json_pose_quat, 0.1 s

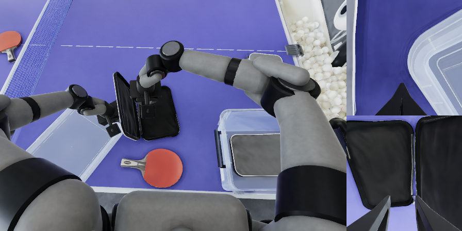R 375 132 185, -3 14 -99, -18 97 15, 30. L 365 269 34, 7 -24 -97, -43 87 -24, 0. Camera 49 12 775, 42 2 -91, 4 -100 0
{"right": {"position": [0.375, 0.132, 0.185], "rotation": [0.010, 0.092, -0.993, -0.073], "gripper": 0.030}, "left": {"position": [0.365, 0.269, 0.034], "rotation": [0.009, -0.221, 0.967, -0.124], "gripper": 0.000}}

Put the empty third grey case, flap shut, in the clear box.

{"right": {"position": [0.373, 0.099, 0.187], "rotation": [0.005, 0.097, -0.994, -0.043], "gripper": 0.037}, "left": {"rotation": [0.009, -0.220, 0.968, -0.123]}}
